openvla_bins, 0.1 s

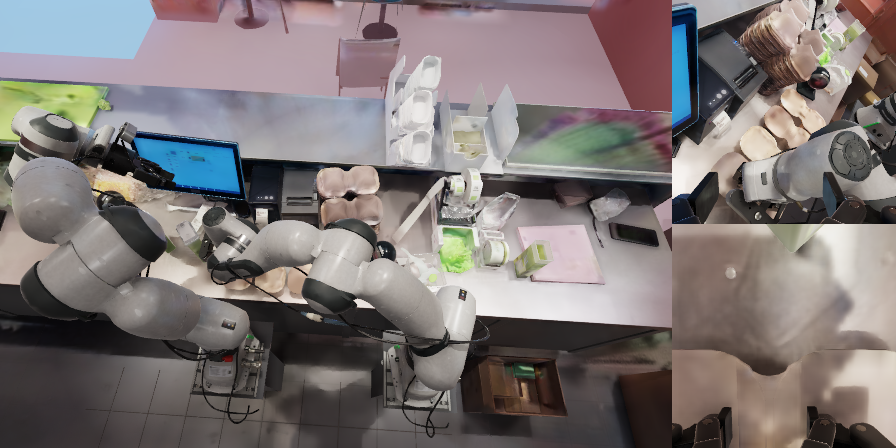R -353 142 1302, -2 47 88, 9 -88 47, 53. L -467 -121 1008, 76 35 56, 42 40 -82, 82. Camera 1250, 2 -47 -88

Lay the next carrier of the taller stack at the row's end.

128 127 127 127 128 128 235 128 128 128 128 128 128 235
